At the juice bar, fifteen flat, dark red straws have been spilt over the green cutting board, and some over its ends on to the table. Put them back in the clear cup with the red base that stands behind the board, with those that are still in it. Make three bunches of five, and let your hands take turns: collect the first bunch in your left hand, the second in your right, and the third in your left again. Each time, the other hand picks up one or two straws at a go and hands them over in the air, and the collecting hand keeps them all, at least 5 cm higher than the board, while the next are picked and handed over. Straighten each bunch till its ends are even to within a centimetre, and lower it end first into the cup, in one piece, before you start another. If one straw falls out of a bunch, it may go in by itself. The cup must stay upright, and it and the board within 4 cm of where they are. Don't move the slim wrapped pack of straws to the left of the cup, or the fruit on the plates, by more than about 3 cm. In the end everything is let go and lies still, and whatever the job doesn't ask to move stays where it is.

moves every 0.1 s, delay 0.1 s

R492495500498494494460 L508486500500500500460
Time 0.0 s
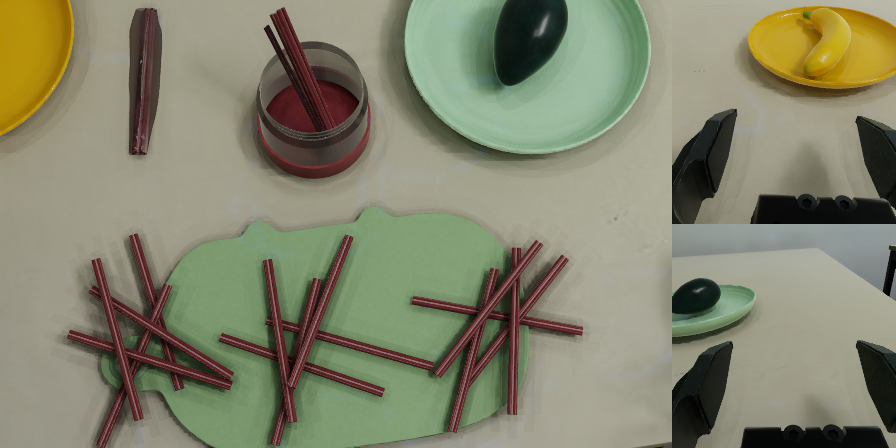C569 R582696326483491598598506518082e559680257 L410700330497519598600507502082e436683247

R483491500497489488460 L516471499500500500460
R475489502495480478460 L535456499501501500460
R472489503494475472469 L549450499501501500470
R472494501492472468482 L561454497501501499482
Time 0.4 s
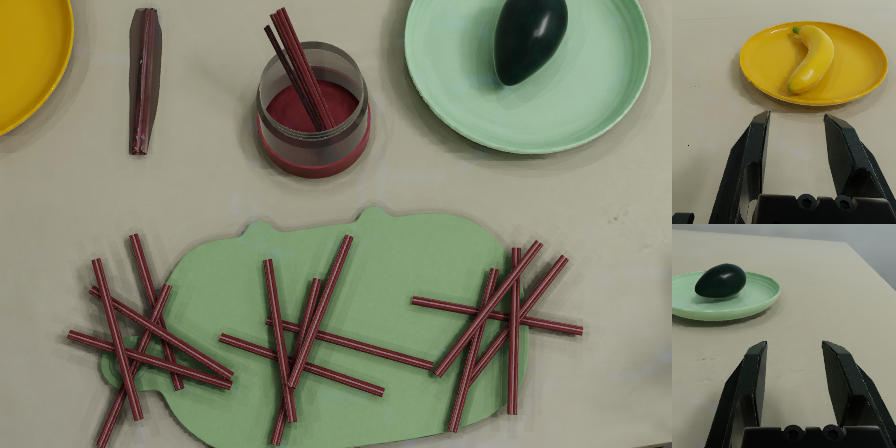C569 R576694326466499594594490534030e560680256 L416691330496520598600507503031e437683245

R471498500492471468494 L567463495500501499494
R472499500492471468500 L570473493499502504500
R474501499492471468500 L571478493499503509500
R474503498491471467500 L566486493497506521500
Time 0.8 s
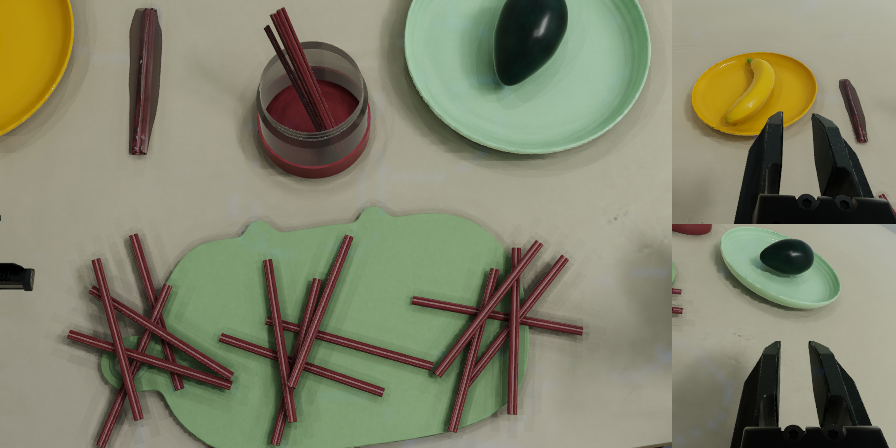C569 R567692326440526576565462565018e565673259 L439678330497519598600509501019e440685247

R475502498492471467500 L559493493496508530500
R476502497492471467500 L550499493495510538500
R476501498492471468500 L545504493494511540500
R477502498492472467500 L539507493498512540500
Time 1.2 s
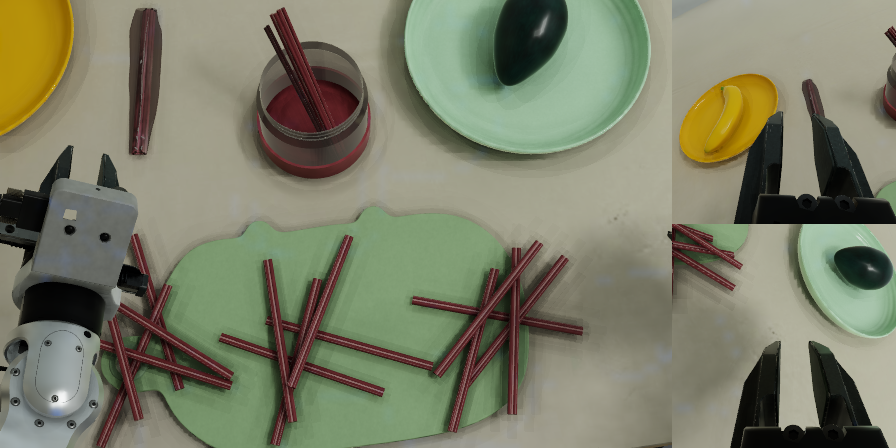C569 R557692325434558548519451585018e567667265 L460674330501523597589544489019e440683257

R478502498492472467500e501478518 L536509493503512539500
R479502499492472467500e499476521 L534511494510515536500
R478504498491472468500 L534509496516518534500
R475507498490472469500 L533513497518519533500
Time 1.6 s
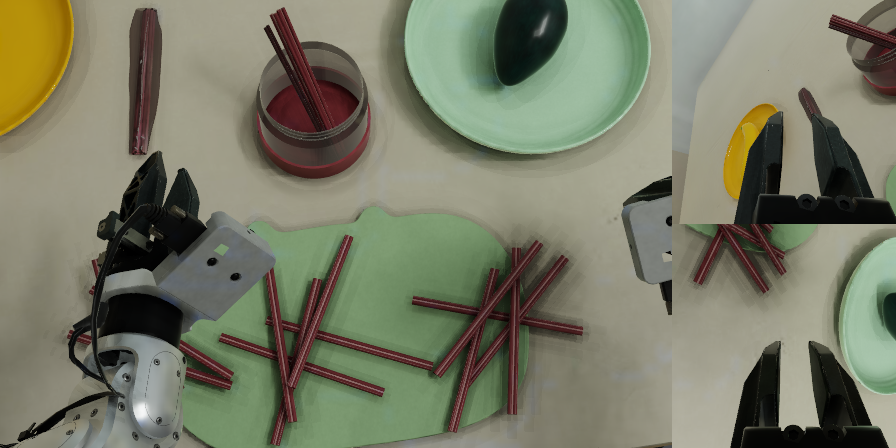C569 R549692325451585521468460586018e566660272 L472676328508520598556580479019e437676268

R477506498491473468500 L536512497520520532500
R479506499492475470500 L534515496519518530500
R479508498493477472500 L530518497517517528500
R480513499494484481500 L524520498513512520500
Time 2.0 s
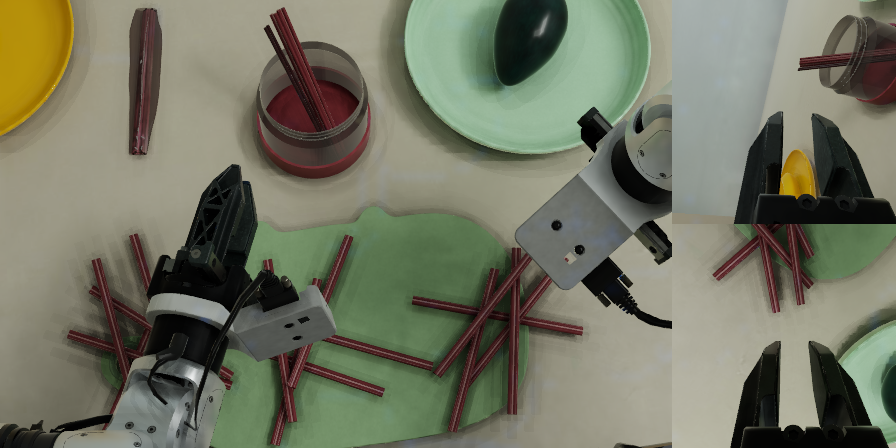C569 R540694324483599501430487571018e560654281 L484680328526507596517598489019e435669274

R483516500497491488500 L521521499510509514500
R491510502499497495500 L513512500506504507500
R496501505e497494503 L505501503505501503500
R498496505e500492502 L501494503504500500500
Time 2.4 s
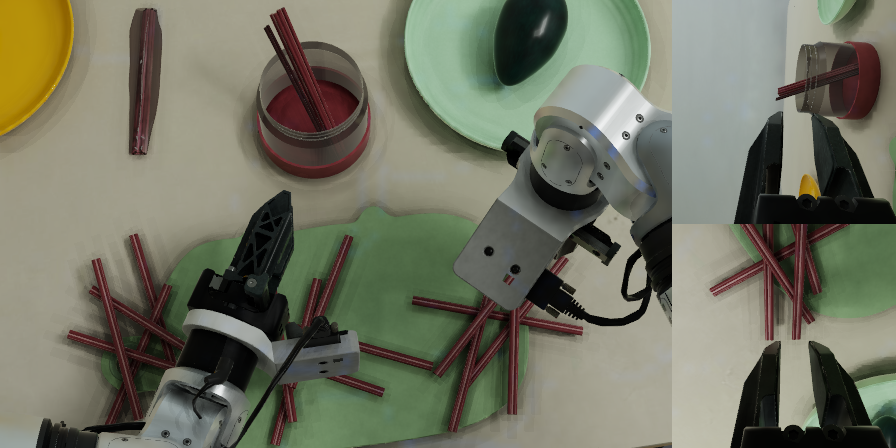C569 R536699323499600495421503561018e555653285 L490688327535505593500600494019e438669276

R497495504 L501493503504500499500
R496495504502501502500 L501493502504500499500
R496494505502501502500 L501493503504500500500
R496494504502501502500 L500495502
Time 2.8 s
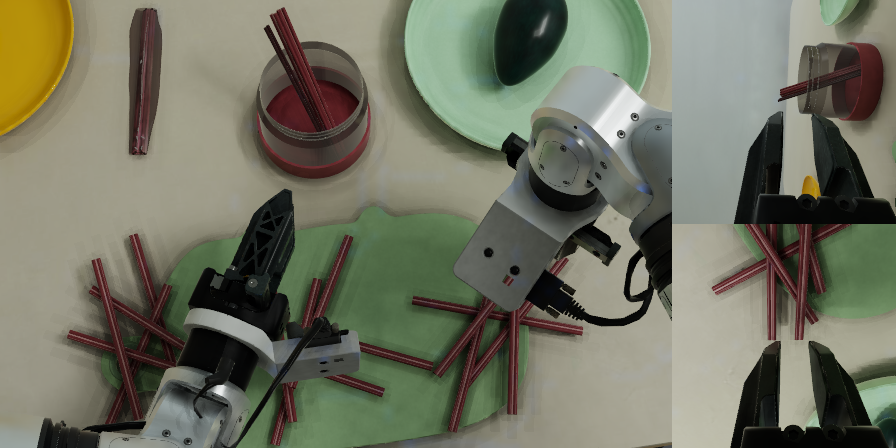C569 R536699323500600495421503561018e555652286 L490687327536504593500600496019e438669277

R498496503 L500497502
R498498501 L500498501
hold
hold
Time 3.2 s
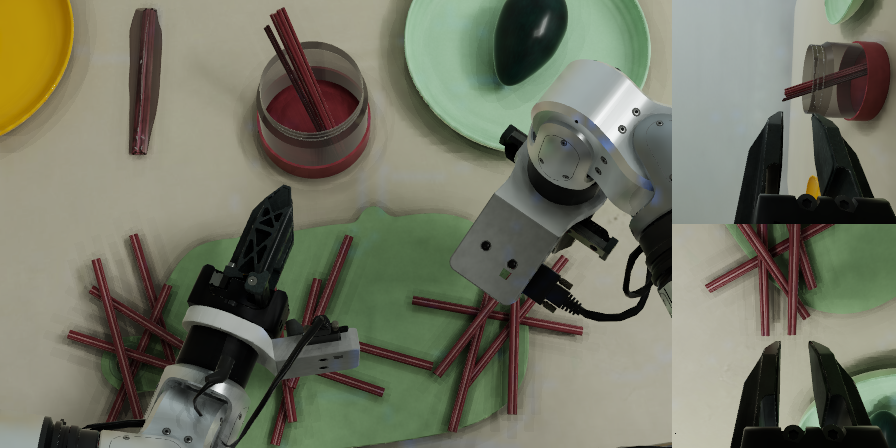C569 R535698324499600496421501562018e555652286 L490687328535502593499600498019e438669277

hold
hold
R503506501
R505513502500501500500
R506519501
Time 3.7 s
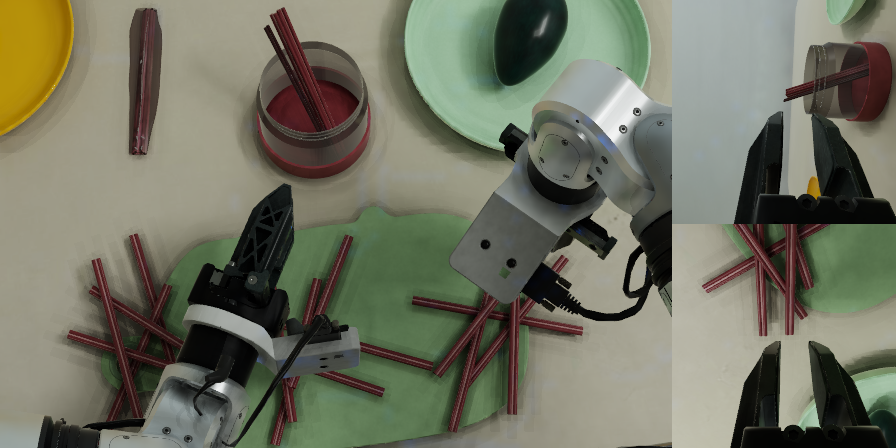C569 R535699324497600497422500562018e555652286 L490686328536502593499600498019e438669277

R505523498
R504520498e499500501
R503516498e499498501
R502510497
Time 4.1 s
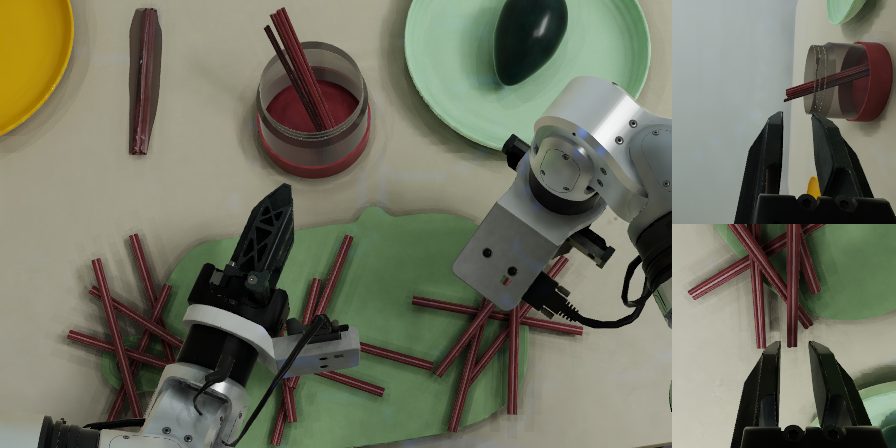C569 R536705325498600498422500563018e554653286 L490686328536502593499600498019e438669277

R502506497
R501503498499500500482
R501503498499500500482
R500501499499500499495
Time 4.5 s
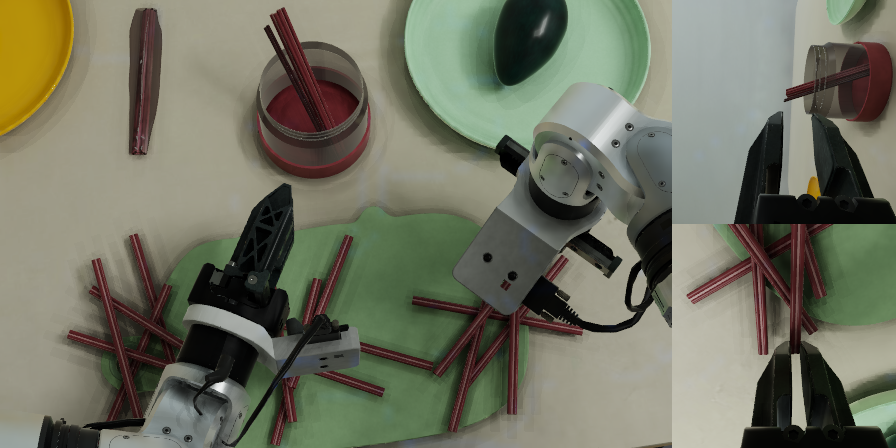C569 R536706325498600497422500563006e554653286 L490686328536502593499600498019e438669277

R500500500499500499495
R500500501499500499495
hold
hold
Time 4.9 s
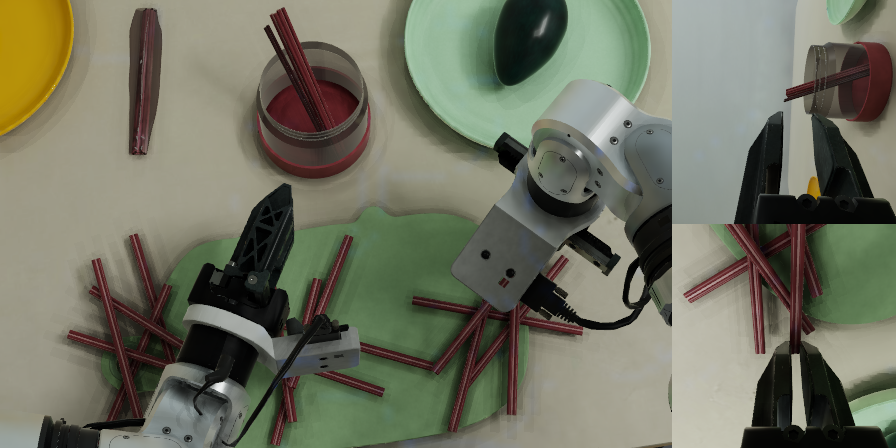C569 R536706325498600497422500563006e554652287 L490686328536502593499600498019e438669277

hold
hold
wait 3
R500492500
R500485500
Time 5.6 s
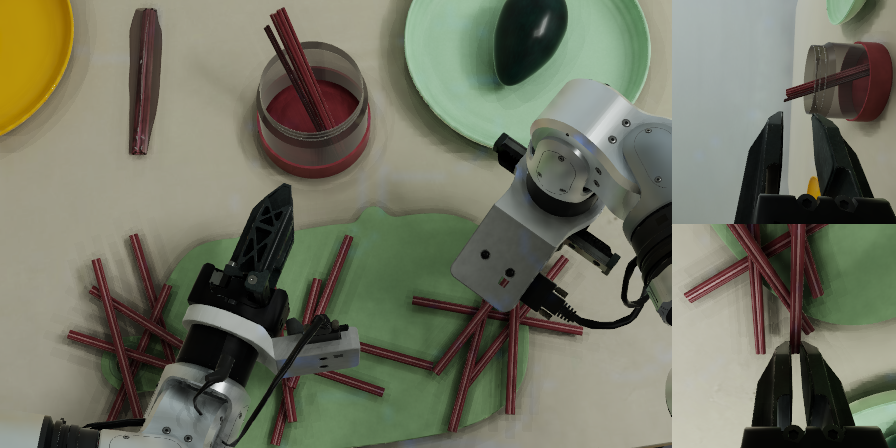C569 R536706325499600496422501563006e553652287 L490686328536502593499600498019e438669277

R492474504501503499495
R485467508501507498495
R479470511503519492495
R476477511504529486495e479480513
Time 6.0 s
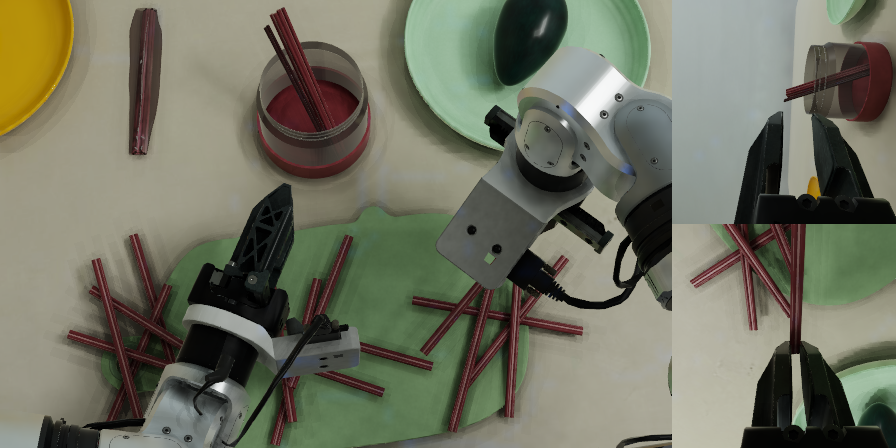C569 R531695327502600498427503569006e550647289 L490686328536502593499600498019e438669277

R478483511505536481496e470481515
R484488508505539480495
R485493507503541491495
R488491509504542500495
